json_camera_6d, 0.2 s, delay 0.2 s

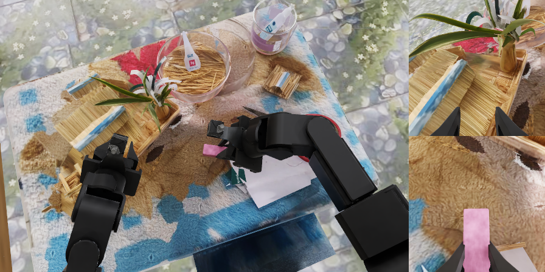R 38 34 818, -60 21 77, 12 -93 35, 19. L -162 18 752, 7 -66 75, 95 28 16, 32. Camera 820, -1 -35 -94
{"right": {"position": [0.038, 0.034, 0.818], "rotation": [-0.788, -0.305, -0.535, 0.121, -0.929, 0.351], "gripper": 0.019}, "left": {"position": [-0.162, 0.018, 0.752], "rotation": [0.311, -0.703, -0.640, 0.948, 0.276, 0.158], "gripper": 0.032}}

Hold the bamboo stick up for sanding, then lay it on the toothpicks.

{"right": {"position": [0.088, 0.014, 0.814], "rotation": [-0.740, -0.270, -0.616, 0.047, -0.934, 0.353], "gripper": 0.000}, "left": {"position": [-0.154, 0.030, 0.760], "rotation": [0.331, -0.769, -0.546, 0.938, 0.331, 0.102], "gripper": 0.033}}
